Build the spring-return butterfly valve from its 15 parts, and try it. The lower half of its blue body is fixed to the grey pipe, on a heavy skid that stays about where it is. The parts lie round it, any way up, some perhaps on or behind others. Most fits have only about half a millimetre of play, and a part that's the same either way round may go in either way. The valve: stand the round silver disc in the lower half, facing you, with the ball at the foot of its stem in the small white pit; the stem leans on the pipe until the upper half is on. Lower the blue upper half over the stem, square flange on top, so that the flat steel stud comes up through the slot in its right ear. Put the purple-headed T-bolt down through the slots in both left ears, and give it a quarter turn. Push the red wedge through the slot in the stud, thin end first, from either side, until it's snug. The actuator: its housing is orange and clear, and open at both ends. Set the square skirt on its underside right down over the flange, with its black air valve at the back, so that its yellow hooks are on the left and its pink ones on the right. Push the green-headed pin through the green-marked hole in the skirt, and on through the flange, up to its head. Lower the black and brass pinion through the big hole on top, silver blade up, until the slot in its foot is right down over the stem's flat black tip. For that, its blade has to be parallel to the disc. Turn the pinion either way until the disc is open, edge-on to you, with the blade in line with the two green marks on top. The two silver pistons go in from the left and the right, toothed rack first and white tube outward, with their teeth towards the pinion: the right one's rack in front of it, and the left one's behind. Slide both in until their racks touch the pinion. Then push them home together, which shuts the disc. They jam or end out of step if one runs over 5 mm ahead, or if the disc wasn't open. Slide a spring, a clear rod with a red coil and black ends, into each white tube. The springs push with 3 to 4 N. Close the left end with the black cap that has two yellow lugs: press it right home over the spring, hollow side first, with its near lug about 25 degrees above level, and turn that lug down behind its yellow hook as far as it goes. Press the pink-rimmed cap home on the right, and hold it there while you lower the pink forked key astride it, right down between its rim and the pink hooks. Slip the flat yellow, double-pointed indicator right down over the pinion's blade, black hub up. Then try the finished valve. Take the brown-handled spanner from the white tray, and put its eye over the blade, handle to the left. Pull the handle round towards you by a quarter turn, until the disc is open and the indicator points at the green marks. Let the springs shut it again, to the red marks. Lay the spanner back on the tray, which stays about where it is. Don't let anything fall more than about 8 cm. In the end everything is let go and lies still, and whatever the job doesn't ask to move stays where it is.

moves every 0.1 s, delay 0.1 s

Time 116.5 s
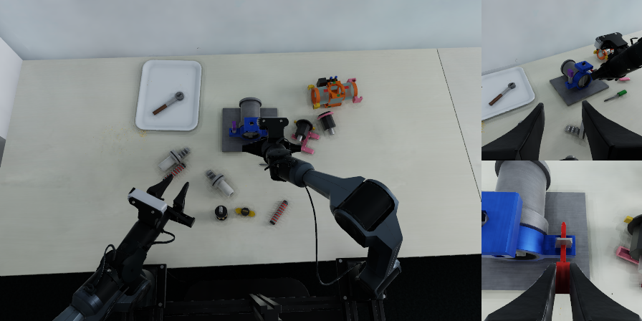C570 R524733354500577564600500500011 L467695309542523588590501456042

R501499506
R502498508
R500500500
hold
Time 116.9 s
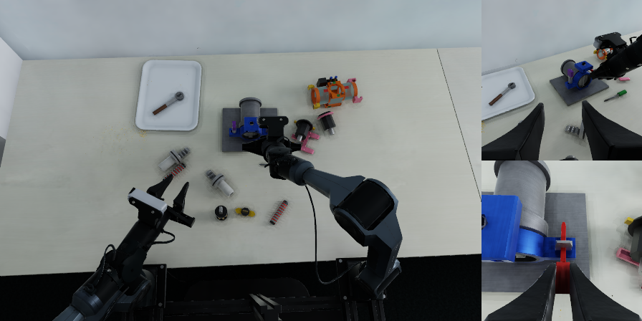C570 R524733354500577563600500501011 L467695309542523588590501456042

hold
hold
R500500498500499500490
R499500495499499499490
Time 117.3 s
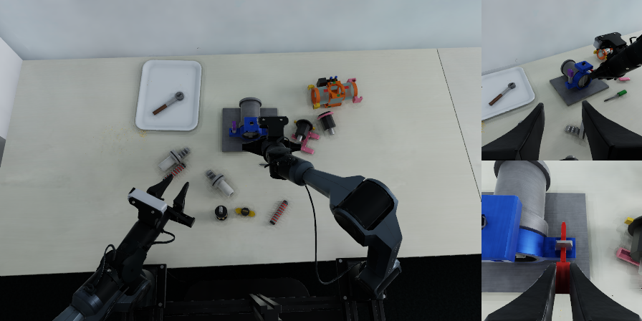C570 R524733354500577563600500500011 L467695309542523588590501456042

R499500492
R499501490498499499490
R498501487
R499501486
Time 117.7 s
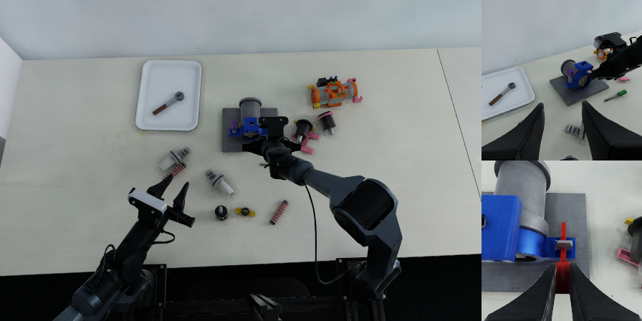C570 R524733354500577563600500501011 L467695309542523588590501456042

R500501490
R500501496
R500501499
R499501500
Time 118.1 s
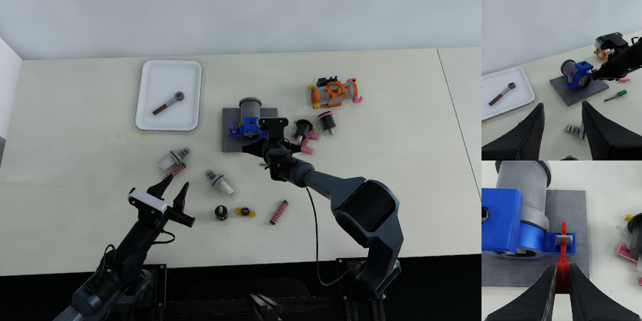C570 R524733353500578563600499501011 L467695309542523588590501456042

R499501502
R499501503
R500500504
R500500504
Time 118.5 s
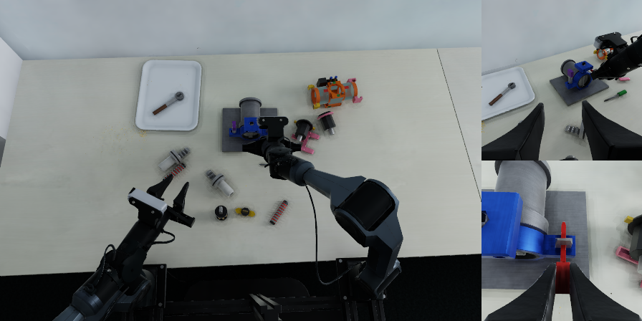C570 R524732353500578563600499501011 L467695309542523588590501456042

R500499505
R500498506
R501498508500500501490
R501497510
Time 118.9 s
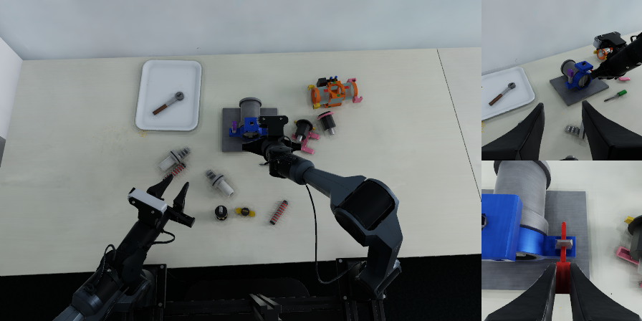C570 R524732354500579562600500501011 L467695309542523588590501456042

R501497510
R501497509
R500500500500500500490
hold
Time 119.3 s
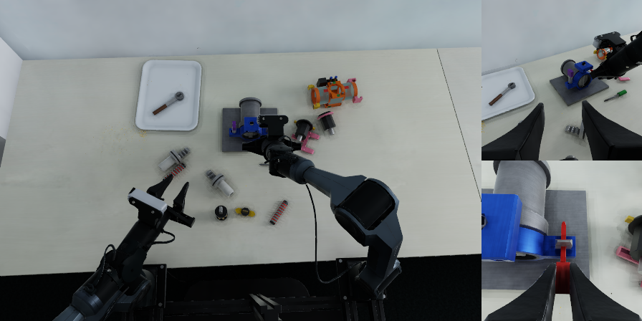C570 R524732354500579561600500501011 L467695309542523588590501456042

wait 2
R500500498
R499500495
R499500493
R499500490
R500500488499499499490
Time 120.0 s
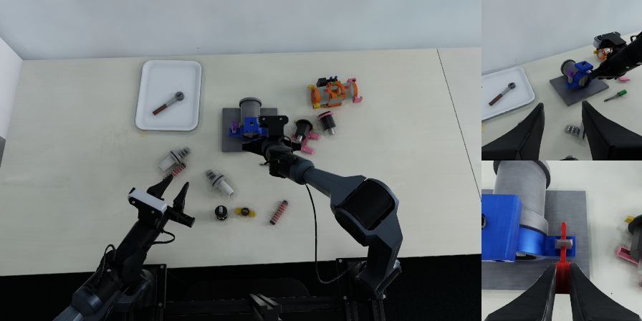C570 R524733354500579562600500501011 L467695309542523588590501456042

R500500488
R501500493
R501500498
R500500500
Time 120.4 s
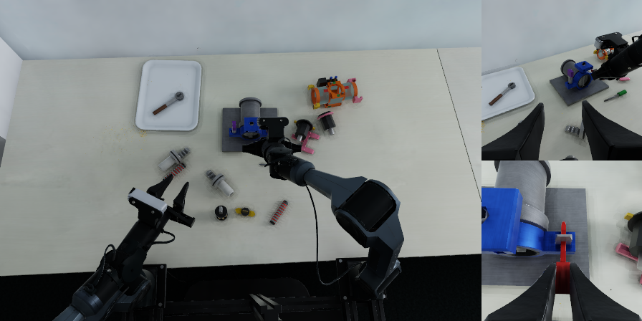C570 R524732352500579561600500501011 L467695309542523588590501456042

R499500502
R500500504
R500500505
R500499505
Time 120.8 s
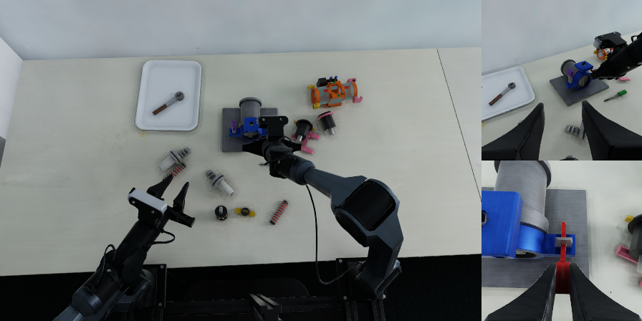C570 R524732353500579561600499502011 L467695309542523588590501456042

R500498505
R500498507
R500497508500500501490
R500497510
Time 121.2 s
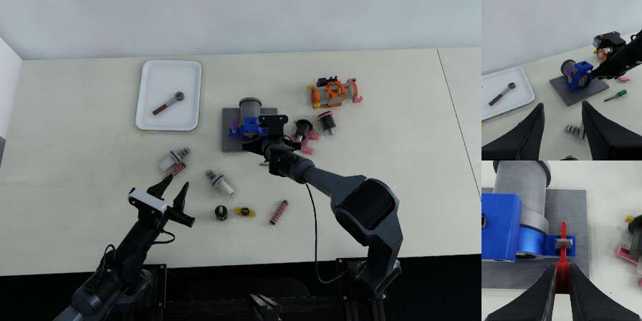C570 R524732354500580560600499501011 L467695309542523588590501456042

R501496511
R501496513
R500500500500500500490
hold
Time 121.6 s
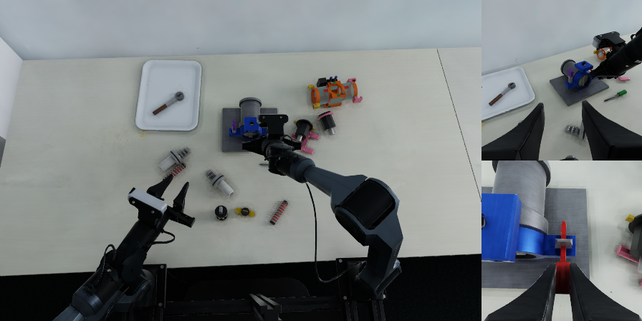C570 R524732354500580559600500501011 L467695309542523588590501456042

hold
hold
R499501498499499499518
R497501494499498499518
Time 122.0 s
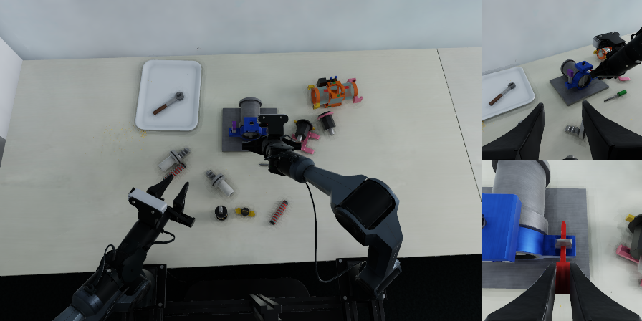C570 R524733354500580559600500501013 L467695309542523588590501456042

R497497492499498499514
R497493489
R498480479
R499467470
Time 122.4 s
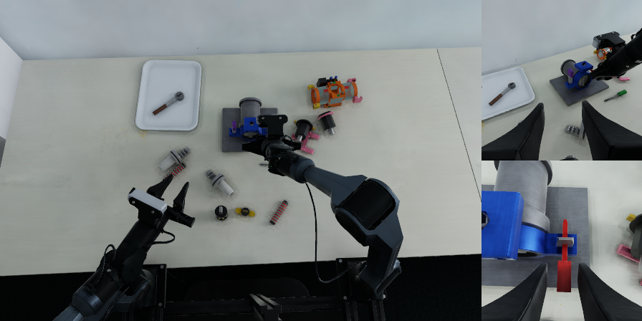C570 R524732353499581559600499502028 L467695309542523588590501456042

R500473475
R502485484
R503497491
R504500493
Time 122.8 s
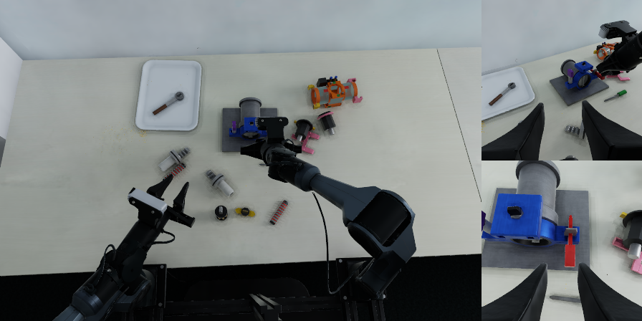C570 R522724347498580560600501503028 L467695309542523588590501456042

R503500494
R503499494
R502499495
R500499497
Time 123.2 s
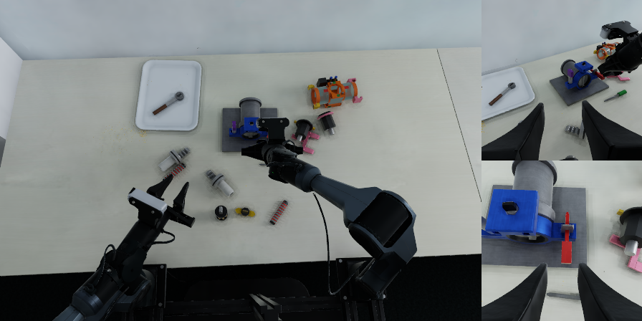C570 R523724346499581559600499503028 L467695309542523588590501456042

hold
hold
hold
hold
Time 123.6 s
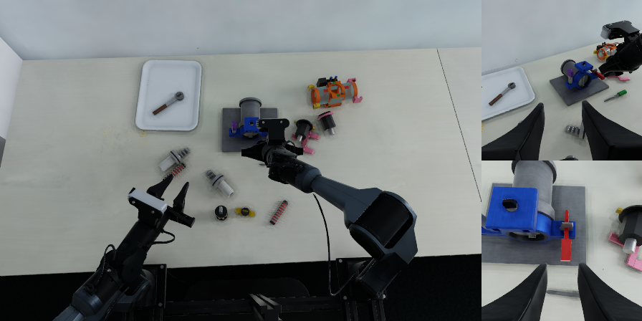C570 R523724346499581559600499503028 L467695309542523588590501456042

hold
hold
R499501490497498504511
R498502479494495507511
R495501463492491513506
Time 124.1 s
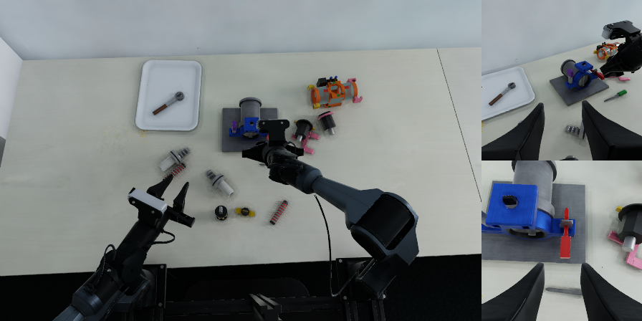C570 R524724344498582557600500504036 L467695309542523588590501456042

R491498454491489518500
R485493452495488524500
R479488454499488528500
R473484473508491528500
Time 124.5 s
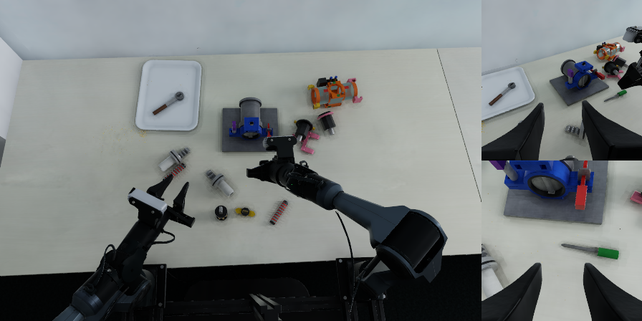C570 R522724327476585546597519515039 L467695309542523588590501456042

R469482492515495527500
R470485511520501520500
R481489518519504511500
R488496531523511505500
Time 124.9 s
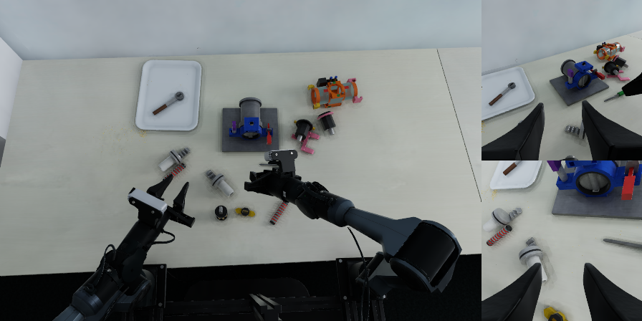C570 R513719322451570553587543524039 L467695309542523588590501456042

R503508537526517494500
R515514541530522486500
R529516534527523478500
R536513527523523475500
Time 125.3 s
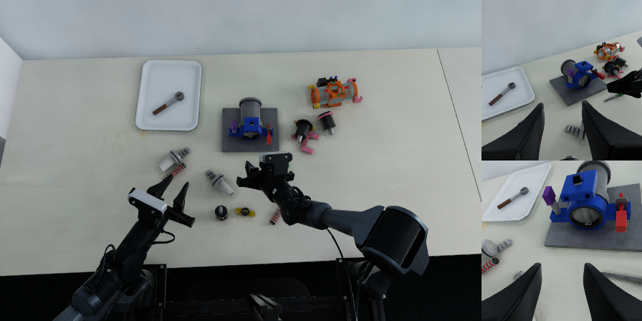C570 R513723331465555576593531520039 L467695309542523588590501456042

R534508519518519476500
R531505513514517479500
R520504515510511487500
R512503519507507493500
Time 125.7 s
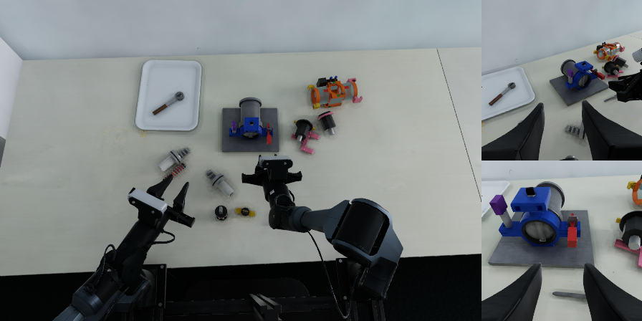C570 R523728337493545589600505505039 L467695309542523588590501456042

R504501515504503498500
R503499512503502499500
R502497508503501499500
R501497506503500499500
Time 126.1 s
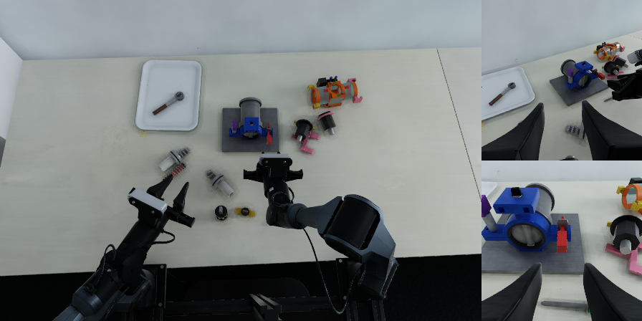C570 R525729340498543590600502501039 L467695309542523588590501456042

R501498506503500499500
R501498505503500499500
R501498505
R500498503
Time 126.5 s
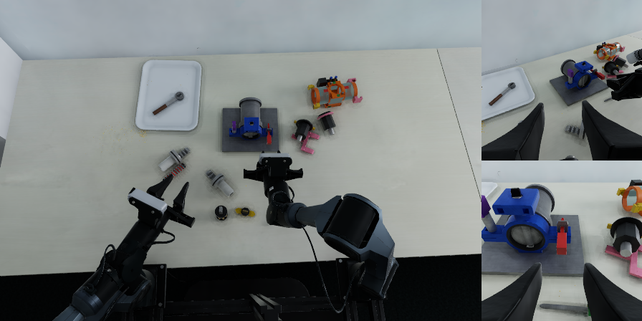C570 R525729341498542591600501502039 L467695309542523588590501456042

R500498502
hold
hold
hold
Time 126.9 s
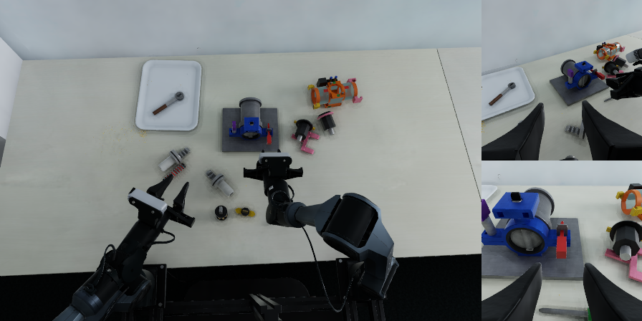C570 R525728341498541591600500502039 L467695309542523588590501456042

R500504510
R499507519
R499507520
R498508518
R498509514
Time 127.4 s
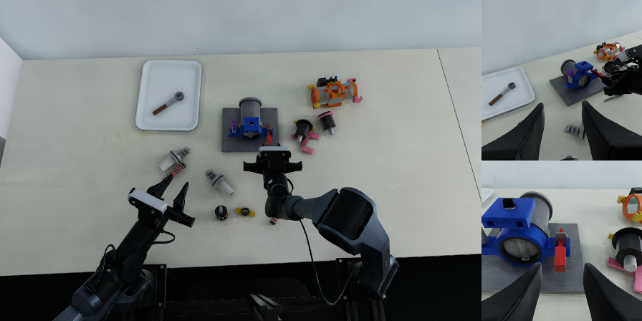C570 R525729347499539592600500501039 L467695309542523588590501456042

R498509511
R498508508
R498508507
R498507506
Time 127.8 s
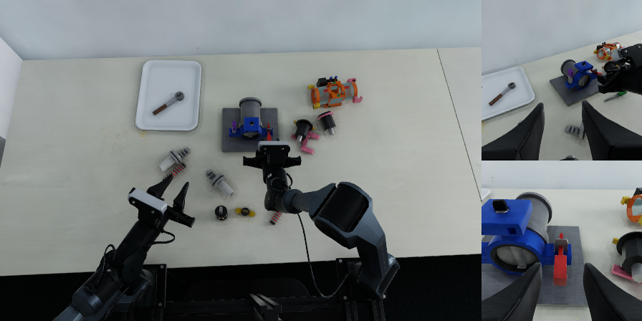C570 R525731352499539592600500501039 L467695309542523588590501456042

R498507506
R499506506
R499506504
R498505502
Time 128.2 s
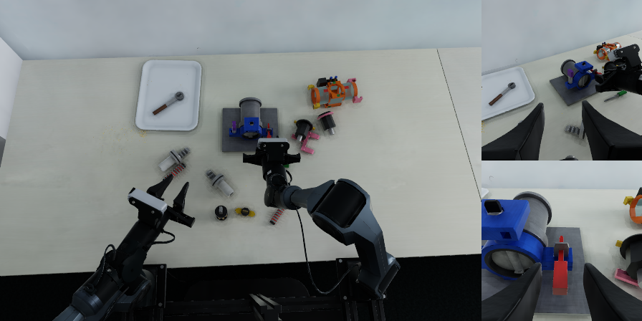C570 R525732354499539592600500501039 L467695309542523588590501456042

R498504500
R498504499
R499504498
R499504498
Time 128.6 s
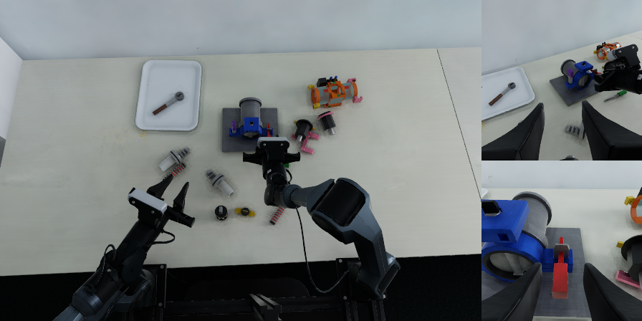C570 R525732355499540592600500501039 L467695309542523588590501456042

R499503498
R499502499
hold
hold
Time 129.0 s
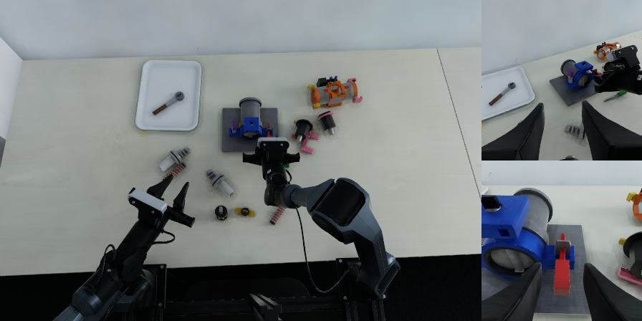C570 R524733354498541591600500502039 L467695309542523588590501456042

hold
hold
R500500500500500500461
R500500500500500500461
R500500500500500500476
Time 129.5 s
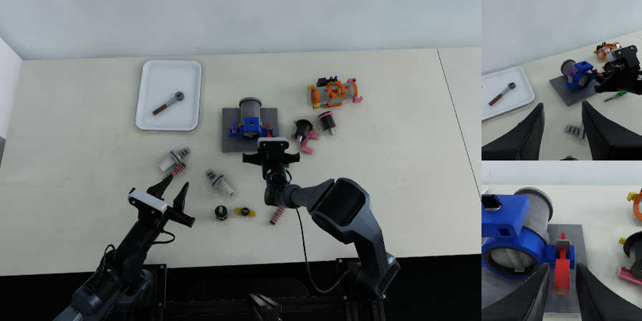C570 R524733354498541591600500502018 L467695309542523588590501456042

R500500500500500500489
R500500500500500500490
R500500500500500500490
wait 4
R500500500497500500490
R501499500494500500490
R501498502496500500490
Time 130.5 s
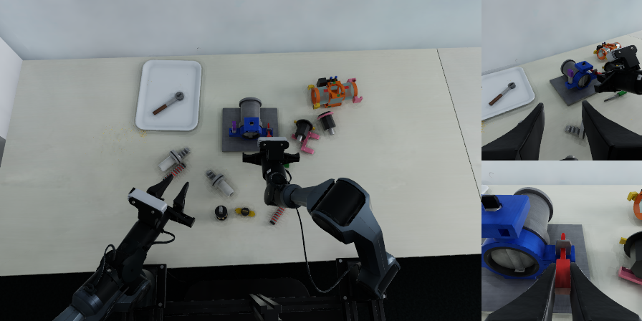C570 R524733354498542591600501502011 L467695309542523588590501456042

R502496503
R502496504500501500490
R503494506501502501490
R504492508502503501490
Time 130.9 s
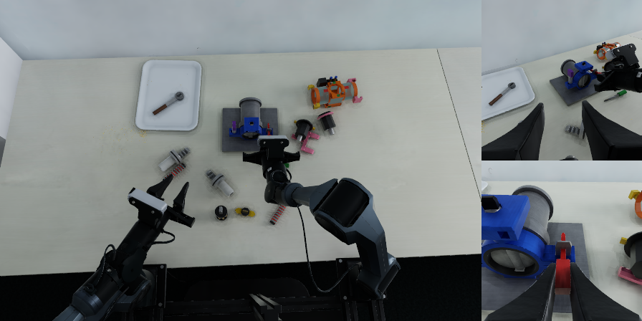C570 R524733354498544590600500502011 L467695309542523588590501456042

R504491508502503501490
R500500500500500500490
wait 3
R501498502
R502496503501501500490
R503495505
R503494506
R504492507502502500490
R504491508502502500490
R504491508
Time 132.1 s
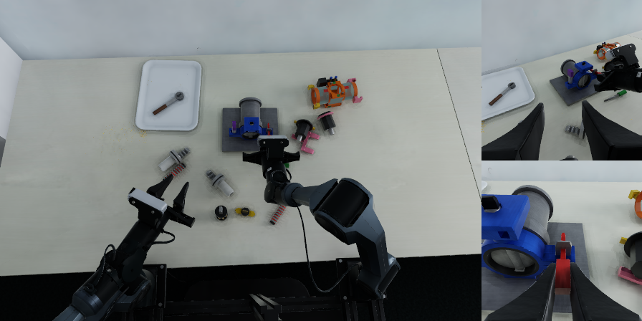C570 R524733355498544590600500502011 L467695309542523588590501456042

R504491508502502501490
R504491508502502501490
R504491508502502501490
R504491508502502501490
R504492508502502501490
R504492508502502501490
R504491508502502501490
R501496503501501501518
R497501497500499500518
R497499493500499500514
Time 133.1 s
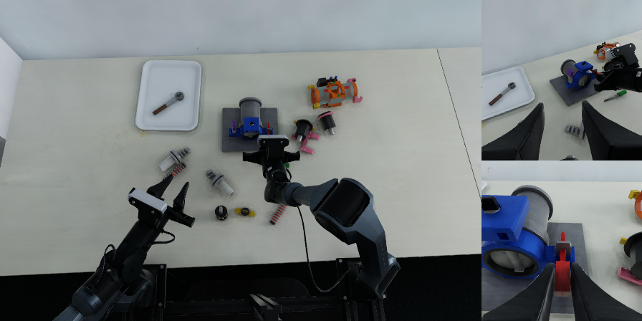C570 R524733355498545590600500502021 L467695309542523588590501456042

R498497489
R499494483
R499491481
R501490482
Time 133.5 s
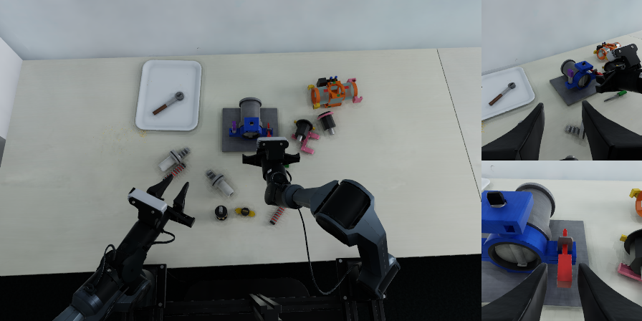C570 R524733352497545589600500503028 L467695309542523588590501456042

R502491485
R503491487
R503492489
R503492489
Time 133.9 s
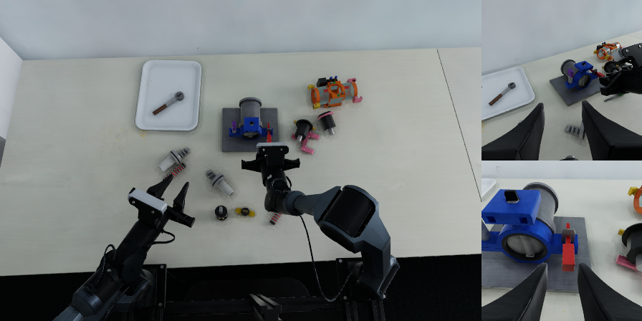C570 R523731348496546589600501504028 L467695309542523588590501456042

R503492489
R503493489
R503494492
R503495495
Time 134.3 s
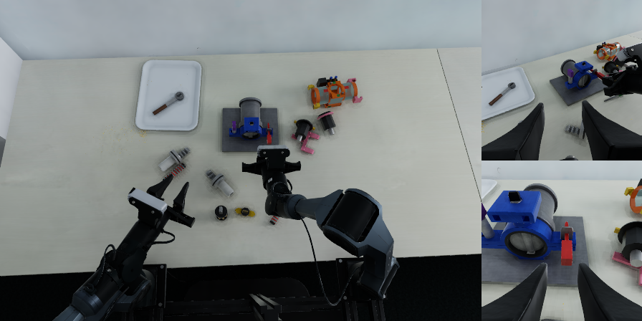C570 R523730345497545589600501503028 L467695309542523588590501456042

R503495497
R504496498
R503497498
R502498499
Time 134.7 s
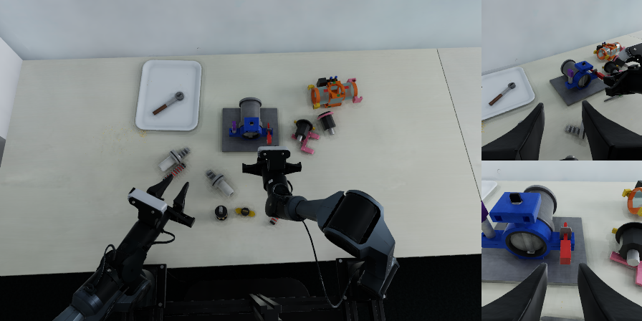C570 R524729345497545589600500503028 L467695309542523588590501456042

hold
hold
hold
hold
R499497504498500506540
